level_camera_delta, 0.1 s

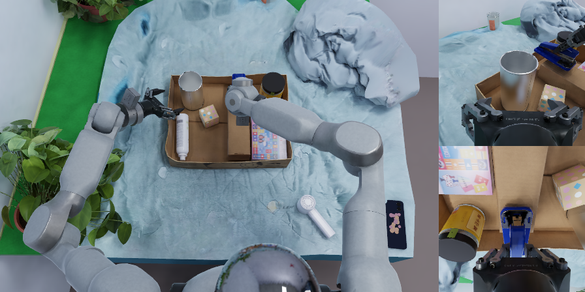R 74 1170 729, 1 78 62, -100 1 1, 25. L -155 1160 678, 59 57 57, 70 0 -71, 100. Camera 1302, 0 92 40, 100 0 0

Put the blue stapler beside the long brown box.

R499508498499500501489 L500500500500500500501
